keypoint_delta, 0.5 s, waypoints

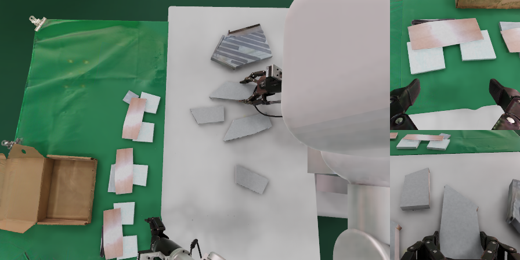R 194 976 336, -64 76 5, 9 0 100, 74. L -177 933 -207, -56 82 12, 11 -7 99, 101. Camera 990, 0 98 18, 100 0 0

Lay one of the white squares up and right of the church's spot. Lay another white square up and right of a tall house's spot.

R493476500498497474496500515 L478535475442482449494466458
